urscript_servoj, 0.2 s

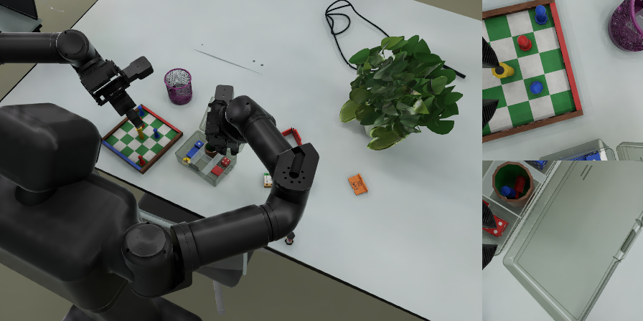R joints 96 -138 -89 -95 -139 52 -62, 465 -141 85, 23 2 -97, 34 -94 6, 15. L joints -94 50 -98 -107 144 55 57, 415 145 124, 18 -12 -98, -46 -89 2, 30. Camera -166 -492 1236, 46 23 -86, 44 -90 0
servoj([1.6805, -2.4054, -1.5454, -1.6654, -2.4318, 0.9021, -1.0809]) # right
rq_move(214) # right
servoj([-1.6389, 0.8765, -1.7028, -1.8683, 2.5104, 0.9622, 0.9992]) # left
rq_move(175) # left

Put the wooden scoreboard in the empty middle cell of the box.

servoj([1.6387, -2.3679, -1.5125, -1.5964, -2.4441, 0.9993, -1.0114]) # right
rq_move(218) # right
rq_move(176) # left
